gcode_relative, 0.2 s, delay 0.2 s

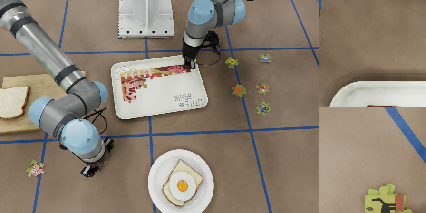R 693 -190 16, 0 -1 -100, -81 59 0, 56. L 303 163 17, 0 0 -100, 99 11 0, 0. Camera 852 -40 828, -41 8 -91, 8 100 5

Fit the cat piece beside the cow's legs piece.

T1 G91 G1 X0.0 Y0.0 Z0.0 A0.0 B0.0 C0.0 S56.4
